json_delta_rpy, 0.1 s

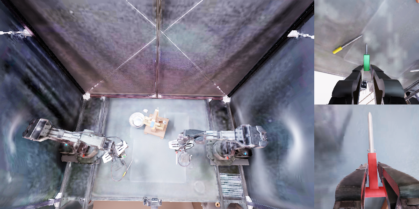R -14 -143 118, -25 9 -96, -8 99 11, 12. L -60 193 182, -17 -36 -92, 57 -80 20, 10. Camera -165 3 1142, 42 -1 -91, 1 -100 1

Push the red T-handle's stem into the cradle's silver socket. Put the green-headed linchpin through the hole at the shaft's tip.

{"right": {"position": {"x": 4.6, "y": -0.5, "z": 4.6}, "rotation": {"roll": 1.0, "pitch": -1.9, "yaw": -1.5}, "grip": 0.00}, "left": {"position": {"x": 10.3, "y": -5.9, "z": 6.8}, "rotation": {"roll": -1.7, "pitch": 1.5, "yaw": 1.0}, "grip": 0.00}}
